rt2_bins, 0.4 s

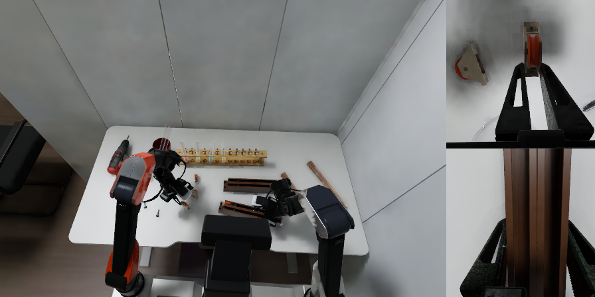R 276 -129 30, 8 49 -87, 99 -16 0, 42. L 298 194 54, -26 -36 -89, -83 56 1, 13. Camera -92 4 1042, 56 3 -83, 8 -100 1

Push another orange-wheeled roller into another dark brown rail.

0 128 128 128 128 128 128 255 131 90 127 128 127 172 255
